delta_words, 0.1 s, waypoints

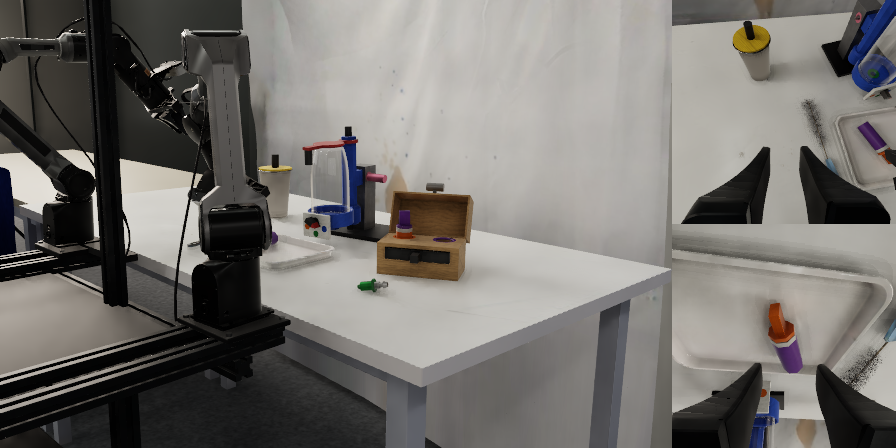R -180 270 1380, 28 87 40, -80 -1 60, 44. L -340 101 1543, 53 74 41, 59 3 -80, 25. Camera 349, 0 20 98, 100 0 0

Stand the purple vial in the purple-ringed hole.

R right 2 down 3 away 1 tipaway 0 open 7 L right 1 tipaway 0 open 1
